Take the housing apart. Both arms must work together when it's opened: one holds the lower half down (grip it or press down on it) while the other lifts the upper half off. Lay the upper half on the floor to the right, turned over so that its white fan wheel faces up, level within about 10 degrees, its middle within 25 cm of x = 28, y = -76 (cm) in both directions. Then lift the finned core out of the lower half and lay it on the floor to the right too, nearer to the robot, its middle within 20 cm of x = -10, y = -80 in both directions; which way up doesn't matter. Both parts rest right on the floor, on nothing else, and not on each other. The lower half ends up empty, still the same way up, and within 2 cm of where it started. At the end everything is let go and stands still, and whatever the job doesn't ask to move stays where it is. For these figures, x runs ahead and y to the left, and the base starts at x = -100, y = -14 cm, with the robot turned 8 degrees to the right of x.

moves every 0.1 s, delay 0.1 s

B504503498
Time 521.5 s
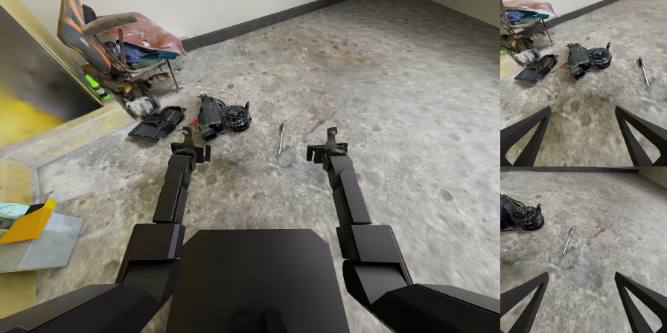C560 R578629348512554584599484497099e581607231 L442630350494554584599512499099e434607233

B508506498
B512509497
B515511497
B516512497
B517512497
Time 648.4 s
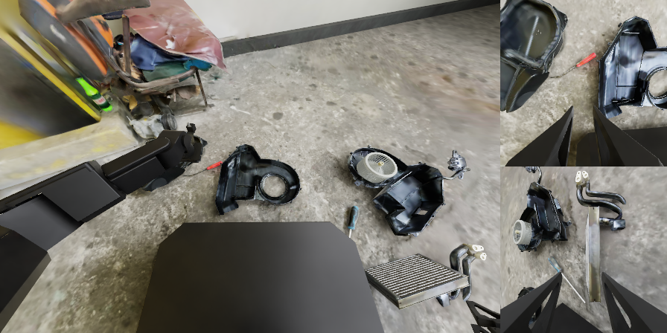C560 R653630215536578551520547414059e602540146 L449627332501597524600500493029e399564266

hold
hold
hold
hold
hold
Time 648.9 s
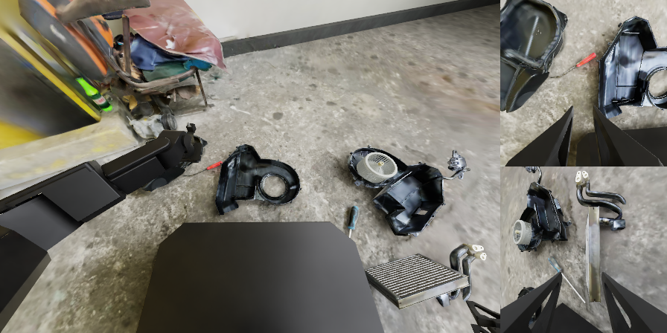C560 R653630215536578551520547414059e602540146 L449627332501597524600500493029e399564266

done
